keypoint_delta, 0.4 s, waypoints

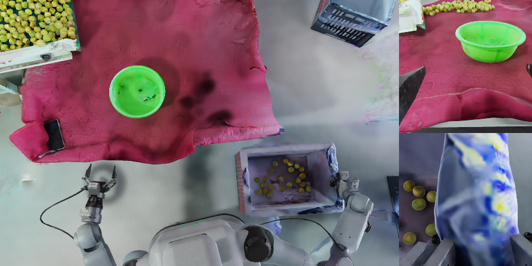R 726 1610 43, -3 87 49, 100 0 7, 13. L -399 1310 74, 7 27 96, 100 1 -7, 101. Camera 1843, 2 99 16, 100 -2 0

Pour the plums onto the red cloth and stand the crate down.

R507487501517499501491499500
